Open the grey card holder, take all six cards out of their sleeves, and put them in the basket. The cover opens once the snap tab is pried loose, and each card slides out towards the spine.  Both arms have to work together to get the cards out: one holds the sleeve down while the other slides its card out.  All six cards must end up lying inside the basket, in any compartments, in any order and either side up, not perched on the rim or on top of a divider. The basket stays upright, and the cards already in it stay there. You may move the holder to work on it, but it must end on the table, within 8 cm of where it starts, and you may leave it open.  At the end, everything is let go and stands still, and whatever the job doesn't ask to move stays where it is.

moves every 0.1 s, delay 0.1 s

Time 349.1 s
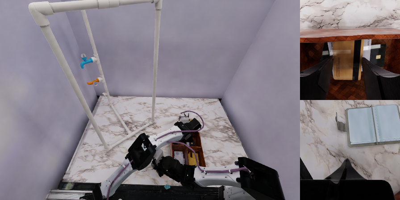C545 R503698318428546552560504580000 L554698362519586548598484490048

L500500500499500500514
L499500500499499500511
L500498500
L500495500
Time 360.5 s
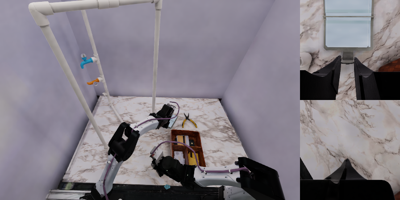C545 R503698318428545552560504580000 L529693392533575557585502448019

L527493520502486496490
L526493518502487496490
L522494514502489496490
L519493511502491496490
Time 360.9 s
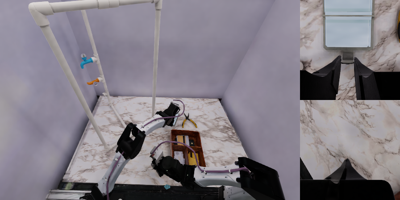C545 R503698318428545552560504580000 L536694396526575561591503458019

L516493509501492496490
L515493509502493496490
L513492508502495496490
L511495505502496496490
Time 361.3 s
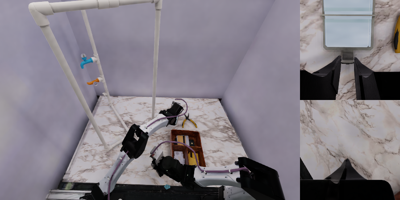C545 R503698318428545552560504580000 L539695398522575562593503463019

L510497503502497496490
L510498503503497496490
L510498503503498496490
L510498504502498496490
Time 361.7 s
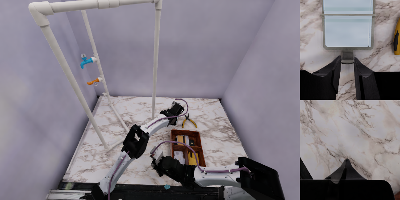C545 R503698318428545552560504580000 L539695398521575562594503465019

L509498504502499496490
L509498504502499496490
L509498504502499496490
L509498504502499496490
L509498504502499497490
L508498504502499497490
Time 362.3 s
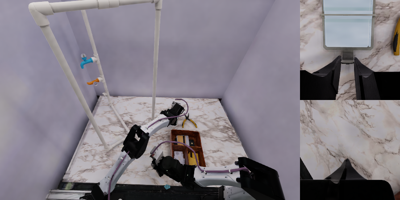C545 R503698318428545552560504580000 L539695398521575563594502466019

L507498503502500498490
L505498501
L503497501
L502498501
